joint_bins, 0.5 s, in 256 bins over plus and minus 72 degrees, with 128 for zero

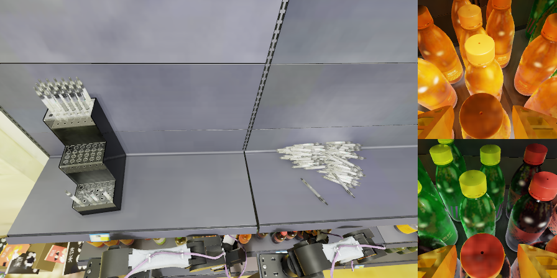R joints -78 203 112 7 -64 -83, 214 -576 -373, 89 14 -44, 15 -99 -1, 45. L joints -80 207 122 33 -51 -44, 201 -134 -379, 83 -25 -50, -30 -96 -2, 46. Camera -86 13 805, 62 -4 -78, -3 -100 3

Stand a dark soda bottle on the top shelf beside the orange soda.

128 128 128 127 128 128 113 128 128 128 128 128 128 114
